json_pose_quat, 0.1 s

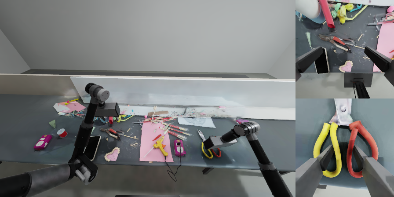R 458 -424 14, 18 3 -98, 14 -99 0, 35. L 569 244 178, 21 0 -98, 0 -100 0, 82. Base. Camera 139 1 711, 77 0 -63, 0 -100 0
{"right": {"position": [0.458, -0.424, 0.014], "rotation": [0.007, -0.994, -0.071, -0.089], "gripper": 0.035}, "left": {"position": [0.569, 0.244, 0.178], "rotation": [0.002, 0.995, 0.001, 0.104], "gripper": 0.082}, "base": [0.000, 0.000, 0.000]}

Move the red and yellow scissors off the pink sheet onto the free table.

{"right": {"position": [0.458, -0.424, 0.013], "gripper": 0.000}, "left": {"gripper": 0.081}, "base": [0.000, 0.000, 0.001]}
